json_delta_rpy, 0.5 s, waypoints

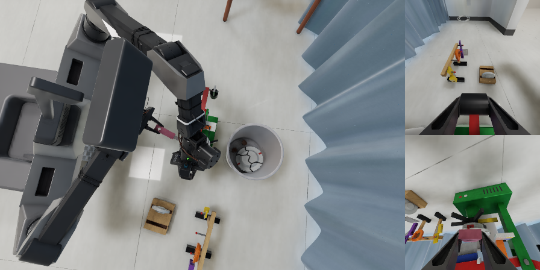R 163 51 224, 72 -25 -65, 33 95 0, 26. L 310 -118 296, -5 -64 -77, -100 7 0, 36. Camera 365 -89 1080, -2 16 -99, 99 15 0

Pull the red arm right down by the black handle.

{"right": {"position": {"x": -0.2, "y": 0.3, "z": 0.2}, "grip": 0.00}, "left": {"position": {"x": 0.2, "y": -1.9, "z": -16.0}, "rotation": {"roll": 0.0, "pitch": 0.4, "yaw": 0.0}, "grip": 0.00}}
